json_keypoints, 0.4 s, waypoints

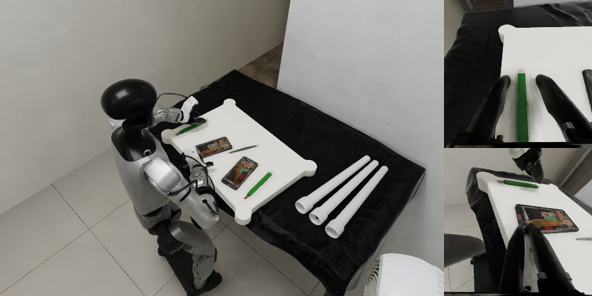R 230 63 56, 48 79 -38, 87 -38 31, 0. L 361 239 76, 84 0 -54, 1 -100 1, 38. Camera -189 -674 1015, 40 55 -73, 81 -59 0
{"right": {"points": [172.0, -31.8, 101.0, 221.2, 66.9, 52.7, 238.6, 59.3, 58.9]}, "left": {"points": [260.0, 239.2, 141.1, 360.9, 210.2, 76.1, 360.4, 268.5, 75.5]}}

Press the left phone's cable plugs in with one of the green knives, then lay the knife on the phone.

{"right": {"points": [172.2, -32.9, 100.5, 221.5, 64.4, 49.4, 238.9, 56.8, 55.6]}, "left": {"points": [270.6, 241.5, 123.4, 371.7, 212.2, 58.9, 371.4, 270.2, 58.2]}}
